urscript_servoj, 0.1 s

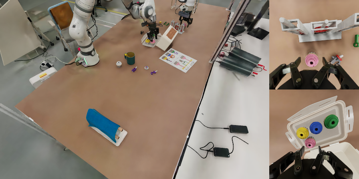R joints 35 32 21 -109 -41 138 -76, 407 -25 62, 28 -8 -96, 33 94 2, 60. L joints -8 28 -2 -121 4 149 91, 575 436 22, 0 0 -100, -97 23 0, 85. Camera 861 -1148 858, -32 50 -81, 86 50 -3
servoj([0.6041, 0.5561, 0.3695, -1.9097, -0.7241, 2.4050, -1.3247]) # right
rq_move(81) # right
servoj([-0.1346, 0.4885, -0.0419, -2.1113, 0.0739, 2.6042, 1.5944]) # left
rq_move(8) # left

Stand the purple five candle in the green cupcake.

servoj([0.5212, 0.4201, 0.4259, -2.0025, -0.6150, 2.3711, -1.4277]) # right
rq_move(82) # right
servoj([-0.1346, 0.4855, -0.0422, -2.1164, 0.0736, 2.6049, 1.5945]) # left
rq_move(15) # left
